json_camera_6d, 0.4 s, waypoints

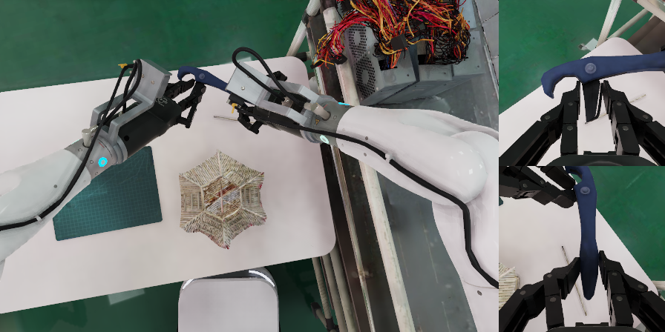R -14 -147 617, -50 -34 79, 46 -88 -8, 21. L -113 -168 639, 47 -56 68, 83 55 -12, 24. Camera 865, 7 -7 -100
{"right": {"position": [-0.014, -0.147, 0.617], "rotation": [-0.728, -0.328, -0.602, 0.464, -0.882, -0.080], "gripper": 0.021}, "left": {"position": [-0.113, -0.168, 0.639], "rotation": [0.306, -0.622, -0.721, 0.830, 0.545, -0.117], "gripper": 0.024}}

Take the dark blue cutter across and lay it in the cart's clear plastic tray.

{"right": {"position": [-0.014, -0.147, 0.617], "rotation": [-0.728, -0.327, -0.603, 0.463, -0.883, -0.081], "gripper": 0.000}, "left": {"position": [-0.115, -0.167, 0.641], "rotation": [0.312, -0.622, -0.718, 0.831, 0.545, -0.111], "gripper": 0.040}}
